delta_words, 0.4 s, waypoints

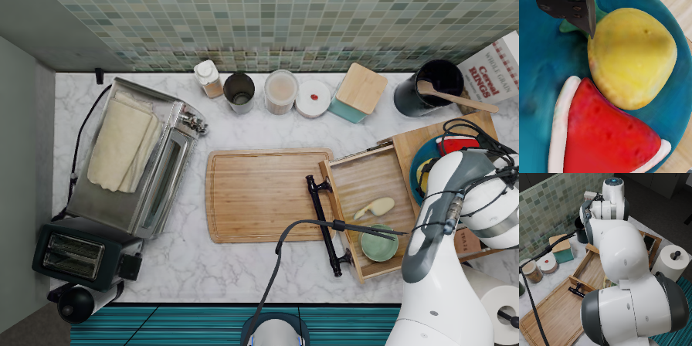R 456 853 21, 3 100 4, -86 0 52, 89. Camera 1071, -1 100 4, 100 1 0

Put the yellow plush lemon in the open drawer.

R right 17 down 21 away 11 tipnear 3 ccw 4 tipleft 2 open 1
